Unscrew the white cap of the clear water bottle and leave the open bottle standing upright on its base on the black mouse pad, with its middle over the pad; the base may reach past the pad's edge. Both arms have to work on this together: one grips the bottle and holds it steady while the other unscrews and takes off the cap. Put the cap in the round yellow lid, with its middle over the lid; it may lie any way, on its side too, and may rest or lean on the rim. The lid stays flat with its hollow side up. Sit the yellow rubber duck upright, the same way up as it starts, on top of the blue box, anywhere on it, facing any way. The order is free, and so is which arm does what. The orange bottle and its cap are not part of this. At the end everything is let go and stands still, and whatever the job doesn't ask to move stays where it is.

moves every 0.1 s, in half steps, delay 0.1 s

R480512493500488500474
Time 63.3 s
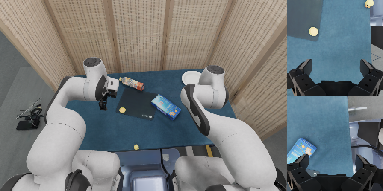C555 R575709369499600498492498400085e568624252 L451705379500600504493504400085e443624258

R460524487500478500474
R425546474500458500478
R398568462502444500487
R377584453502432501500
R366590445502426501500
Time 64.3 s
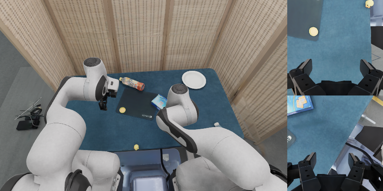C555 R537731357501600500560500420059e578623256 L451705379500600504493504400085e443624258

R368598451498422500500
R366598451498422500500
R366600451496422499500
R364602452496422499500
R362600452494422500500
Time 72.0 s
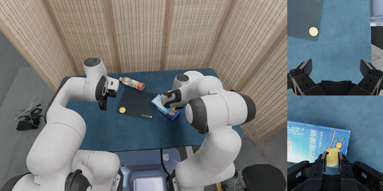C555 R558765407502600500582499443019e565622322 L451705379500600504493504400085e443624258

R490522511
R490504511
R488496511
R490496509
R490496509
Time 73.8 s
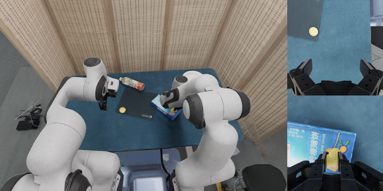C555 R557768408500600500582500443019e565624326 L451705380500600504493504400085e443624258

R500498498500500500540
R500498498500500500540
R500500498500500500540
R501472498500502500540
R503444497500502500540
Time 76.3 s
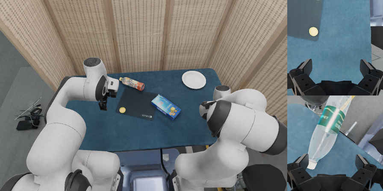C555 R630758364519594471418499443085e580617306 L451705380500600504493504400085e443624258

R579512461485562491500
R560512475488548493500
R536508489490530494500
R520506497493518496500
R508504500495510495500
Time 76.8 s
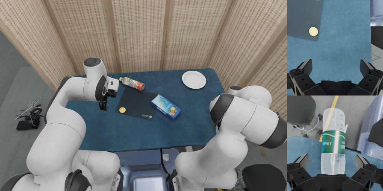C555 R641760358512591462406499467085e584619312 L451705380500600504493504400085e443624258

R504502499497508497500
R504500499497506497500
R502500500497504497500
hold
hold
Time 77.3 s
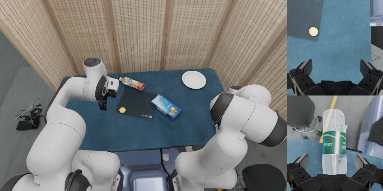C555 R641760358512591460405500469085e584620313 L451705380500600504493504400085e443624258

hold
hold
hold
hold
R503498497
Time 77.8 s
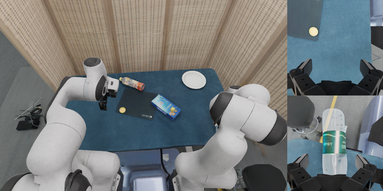C555 R641760359513591460405500470085e584620314 L451705380500600504493504400085e443624258

R503498497
hold
hold
hold
hold
R496520499
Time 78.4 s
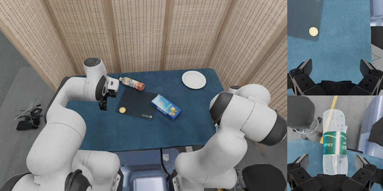C555 R641760358513591460405500470085e584620315 L451705380500600504493504400085e443624258

R489542499500498500500
R493568489
R499590480
R502594475
R505588472
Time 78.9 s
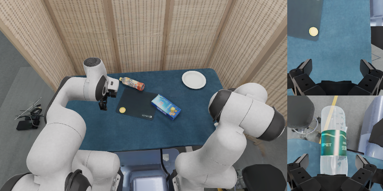C555 R641768356513590458405499469085e585623319 L451705380500600504493504400085e443624258

R508570475
R508556482
R505536488506500500500
R503524495508500500500
R501514498508500500500
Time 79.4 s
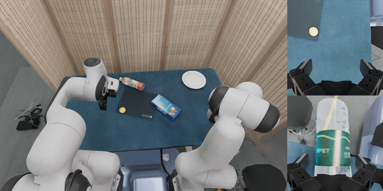C555 R642777353514589457405499468085e588626326 L451705380500600504493504400085e443624258

R500510500508500500500
R498508499506500500500
R498508499506502500500
R497508497
R497506497
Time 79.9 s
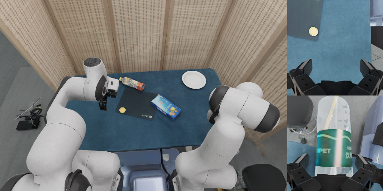C555 R642778353514590459405500468085e588626327 L451705380500600504493504400085e443624258

R496502499
R497500503
R497498505
R497498505
hold
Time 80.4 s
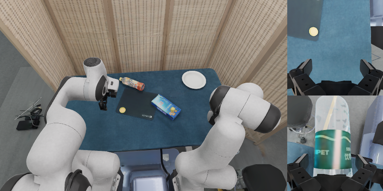C555 R642779352513591460405500469085e589626326 L451705380500600504493504400085e443624258

hold
hold
R502496500
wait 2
R502496500500500500460 L500500500500500500474
R502496500500500500460 L500500500500500500474
R502498500500500500460 L500500500500500500479
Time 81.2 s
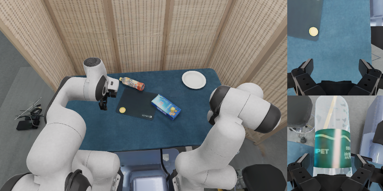C555 R642779353513591460405500469072e589626326 L451705380500600504493504400071e443624258

R502498500500498500460 L500500500500500500488
R500500498500498500460
R500500498498498500460
R500500498498498500460
R500500498498500500460
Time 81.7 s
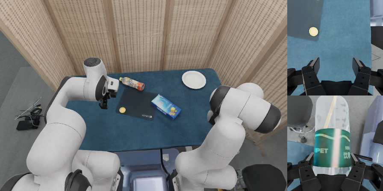C555 R642778353513591460405500469059e588626325 L451705380500600504493504400059e443624258

R500474498
R500448498
R487402507502494501490
R477362516507490502490
R442348539516476506490
R405350557523466511490
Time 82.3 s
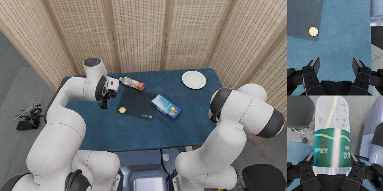C555 R642767355515591462406501465059e585622316 L451705380500600504493504400059e443624258

R369378570529456515490
R348404576532450519490
R338426578531446523490
R339438582532446527490
R343444587532446529490
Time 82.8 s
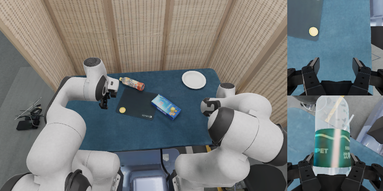C555 R618750370514597482421500439059e577616296 L451705380500600504493504400059e443624258

R346446595533446531490
R349450596531446533490
R347454598532446535490
R348460600531448540490
R349462604529450542490
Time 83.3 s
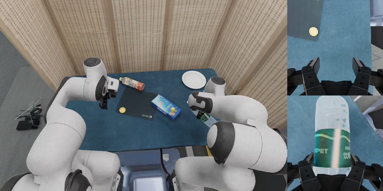C555 R591743386497600501446499416059e576615290 L451705380500600504493504400059e443623259

R354466609528450545490 L503504528500504500500
R358470614526452545490 L505506554498506500500
R359480620522454546490 L510512605498512500500
R360488624518454547490 L514520647496516501500
R358498625514454548490 L518528679494520500500
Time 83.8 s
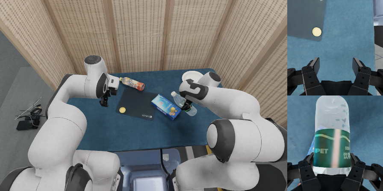C555 R563738402466594510473501404059e574616298 L452704388500600506490506401059e444621268

R354502626511454551490 L521534697492522500500
R353506628509456553490 L531538705490524501500
R351510630507458554490 L541538704492524500500
R350516633504460557490 L568536695492524502500
R346520632503460559490 L590534684494524501500
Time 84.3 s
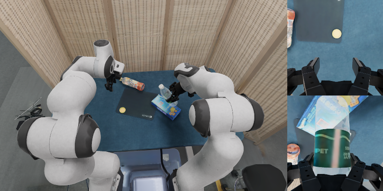C555 R537739418437578501500500400059e566623321 L457709419501600502477502403059e446616300

R346522632499460560490 L622530655494522501500
R348524631497460561490 L644528631494520501500
R362534624494464557490 L662522593494518501500
R372542615493466555490 L671518566495512503500
R407554590494476543490 L664514545495510503500
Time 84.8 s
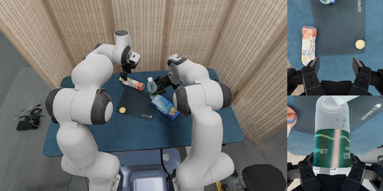C555 R511745435418554481523500403059e559640347 L483714440502600501465502406059e452621325

R439562567498484532490 L654510531497506505500
R464556546499492521490 L617508524497504505500
R477540531500496516490 L585508520
R479512524501498514490 L544506518
R481500521503500512490 L516504515
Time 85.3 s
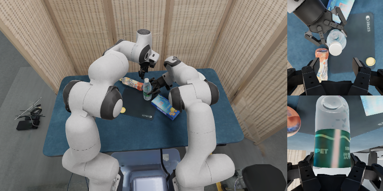C555 R506756441415545474529500404059e559656360 L507715443502600501461501408059e458626334

R478500520502500510490 L501504510
R478500520502500510490 L496502507
R478500518502500510490 L495502505
R480500518502500510490 L495502505
R481502515502500508490 L497502505
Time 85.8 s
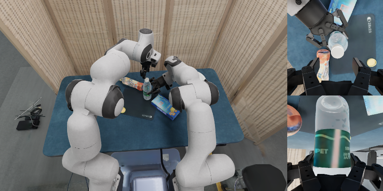C555 R505756442414544474529501404059e559658360 L507715444501600500462501408059e459627336

R486502510501500506490 L499504504
R491502506
R494502501
hold
hold
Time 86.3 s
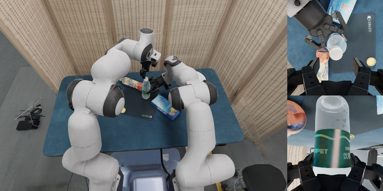C555 R504756443413542474529502404059e559660361 L507716445500600500462499407059e460628337

L501498498
L501498498
hold
hold
hold
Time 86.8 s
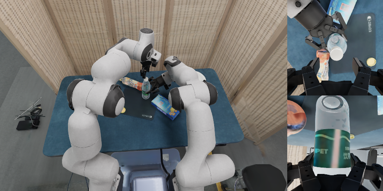C555 R504756443413542474530503405059e559660362 L507716445500600500462500407059e460628337

hold
R500502498 L499518496
R500506498 L503536495
R500506498 L503552495
R500506498 L503564495
R500506498 L504564501
R500506500 L505558503
R500506500 L503540505
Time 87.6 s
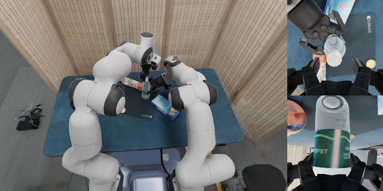C555 R504756443413542474530503405059e559660362 L507724443499600497462497408059e460629339

R500506500 L503524505505502497500
R500506500 L503512505505502497500
R500506500 L503506505505502497500
R500506500 L503506505505502497500
R500506500 L503506505505502497500
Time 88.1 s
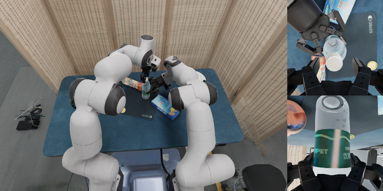C555 R504756443413542474530503405059e559660362 L507726443499600498462497408059e460630340

R502504500 L502506501
R502504500 L500506498
R502504500 L499502496
R502504500
R502504500 L500496498
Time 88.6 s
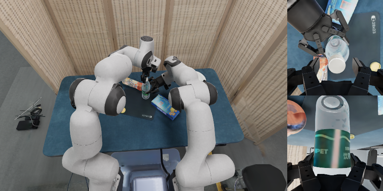C555 R504756443413542474530503405059e559660362 L508728444500600499461499408059e460630339

R502504500 L498494499
R502504500 L500494498
R502504500 L499496496
R502504500 L499498496
R502504500
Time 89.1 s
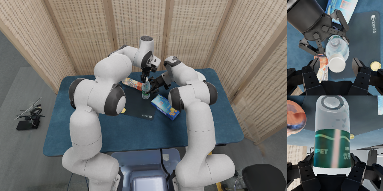C555 R504756443413542474529503404059e559660362 L508727444500600500461500408059e460630339

R502504500
R502504500
R502504500
R502504500
R502504500
R502504500 L500500500500498500460
R502504500 L500498502500498500460
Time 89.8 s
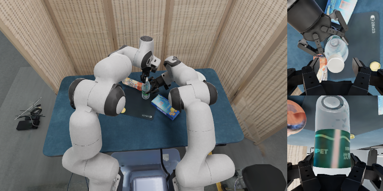C555 R504756443413542474529503404059e559660362 L508727444500600499461500408055e460630339

R502504500 L500500502500498500460
R502504500 L500500502500500500460
R502504500 L500500502500500500464
R502504500 L500500500500500502471
R502504500 L500500500500500502471
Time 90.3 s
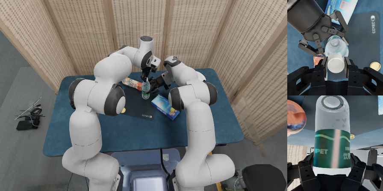C555 R503756443413542474529503404059e559660362 L508727444500600500461500408029e460629339

R502504500 L500500500500500502471
R502504500 L500500500500476502490
R502504500 L500500500500452502490
R502504500 L500500500500414502490
R502504500 L502500500500386500490
R502504500 L502498500500364500490
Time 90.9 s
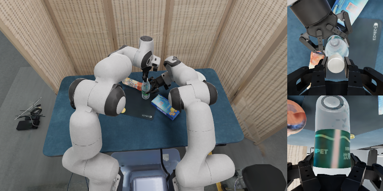C555 R503756443413542474529503404059e559660362 L507727444500600500494500400029e461629339

R502504500 L502498500500352500490
R504504499 L502496500500346502490
R504504499 L504494499500344502490
R504504499 L503492497500342500490
R504504499 L505488497500342500490
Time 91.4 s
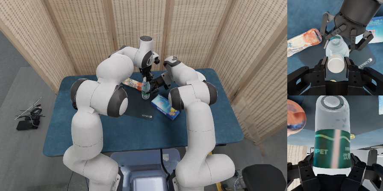C555 R503756443413542474529503404059e559660362 L507727444500600500578500437029e463629338

R504504499 L505488497500344500490
R504504499 L505488497498346500490
R504504499 L507490494498356500490
R504504499 L507490494498368500490
R504504499 L509484494498392500490
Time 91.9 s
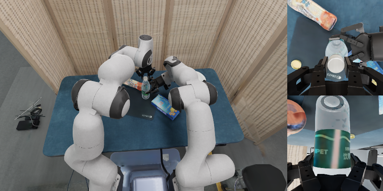C555 R503756443413542474529502404059e559660362 L507725444500600501596500526029e464629336

R504504499 L509480494498412500490
R504504499 L509474496498444500490
R504504499 L509470496498468500490
R504504499 L509476496496484501490
R504504499 L507484496496492501490
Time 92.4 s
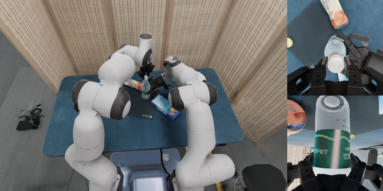C555 R503756443413542474529502404059e559660362 L507722444501600502581499559029e465628335

R504504499 L505490497496494501490
R504504499 L505494497497496503490
R504504499 L505496495
R504504499 L505496495
R504504499 L506496499
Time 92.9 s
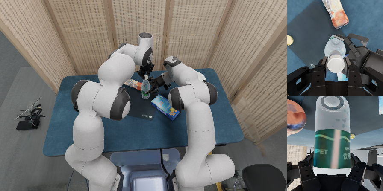C555 R503756443413542474529502404059e559660362 L507721443501600501580499560029e465628335

R504504499 L504496501
R504504499 L501500504
R504504499 L499502504
R504504499 L499506504
R504504499 L499506504
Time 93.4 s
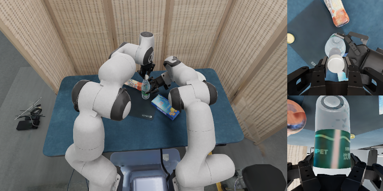C555 R503756443413542474529502404059e559660362 L508720443500600500579500561029e465628334

R504504499 L501506504
R504504499 L501504504
R504504499
R504504499
R504504499
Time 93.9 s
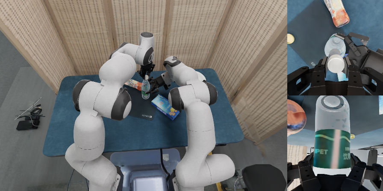C555 R503756443413542474529502404059e559660362 L508721444500600500579500561029e466629335

R504504499
R504504499
R504504499
R504504499
R504504499500500498526 L477498483500498500490
R504504499500500498526 L455494468500496500490
R504504499500500498526 L415488441500492500490
R505498497500500500519 L381482413500488500490
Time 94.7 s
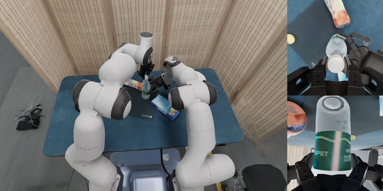C555 R503758443413543475528502404074e559660362 L504721443499600499578501562029e463627332

R505490497500498502510 L357484392501486498490
R506486499 L347488378503484497490
R528474505 L350518373505484495490
R550464512 L359548373507484496490
R579446519 L382592385507484496490
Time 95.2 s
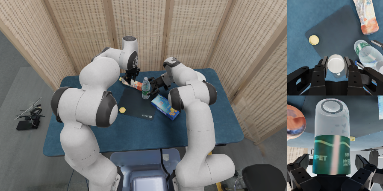C555 R504758444413543476528502404084e560660362 L478721427498600497572504570029e454620321

R599430523 L404624398507486496490
R602410522 L434650420507486496490
R598396519 L454666439506488499490
R573404510496496499500 L473662457506490499490
R552418503495494497500 L483656473505490497490
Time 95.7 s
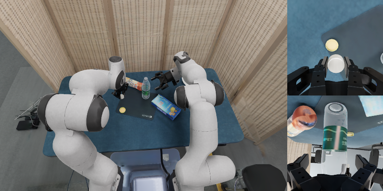C555 R521744450412542478527505404084e566658361 L464746414498600498566503575029e450619318

R528448495493494498500 L490626486505492497490
R512472491493494498500 L492598494503494497490
R505488488493494498500 L496558499
R505496488493494498500 L499528502505500497490
R505496488493494498500 L501510504505502497490
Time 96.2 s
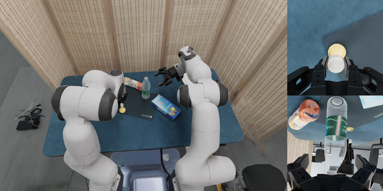C555 R524738451412542478527505404084e569655360 L462764412498600497562504578029e454622327

R503496489493494498500 L503500503507502494490
R504494493495496497500 L502500501505502495490
R504496499 L502500501505502495490
R502498501
L501502496
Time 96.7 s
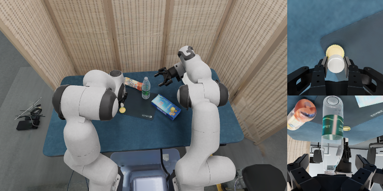C555 R524738449413543475529502404084e569655360 L462764413499600499562501578029e454623328

L500502492
L500500492
L500498494
L501496498
L502494500
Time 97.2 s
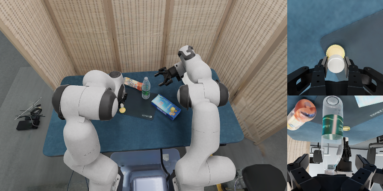C555 R525738449413543475529502404084e569656360 L462765412500600500563500578029e454622328

L502494500
L500496500
hold
hold
hold
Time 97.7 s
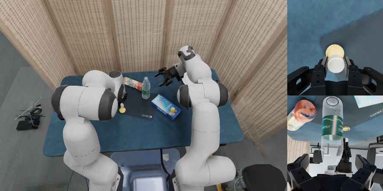C555 R525738449413543475529502404084e569656360 L463764412500600500563500578029e454623328

hold
L499524496
L501546496
L501560496
L500568500
L498568507
L499564511
